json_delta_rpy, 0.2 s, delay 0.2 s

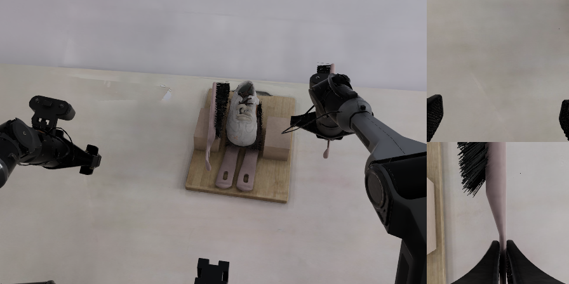R 456 -211 125, 39 -16 -91, -9 -99 14, 4. L 292 314 174, 56 -9 -82, -15 -99 1, 99. Camera -222 -38 885, 63 8 -77, 13 -99 0

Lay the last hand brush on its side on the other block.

{"right": {"position": {"x": -15.5, "y": 32.3, "z": -2.4}, "rotation": {"roll": 4.9, "pitch": -0.2, "yaw": -0.6}, "grip": 0.00}}
